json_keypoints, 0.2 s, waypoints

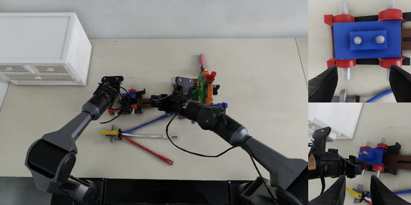R 293 30 261, 47 69 -55, 23 -70 -67, 27. L 330 188 122, 26 2 -97, 3 -100 -2, 59. Camera -11 4 989, 37 5 -93, 2 -100 -4
{"right": {"points": [236.7, -52.4, 327.2, 288.0, 46.5, 276.7, 299.0, 13.1, 244.8]}, "left": {"points": [299.2, 185.3, 238.2, 331.7, 148.6, 121.8, 329.2, 227.5, 123.0]}}

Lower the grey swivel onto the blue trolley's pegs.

{"right": {"points": [236.6, -52.4, 327.3, 287.7, 46.9, 277.1, 299.0, 12.8, 244.5]}, "left": {"points": [297.1, 185.7, 238.3, 329.8, 150.5, 121.9, 327.2, 226.4, 123.0]}}
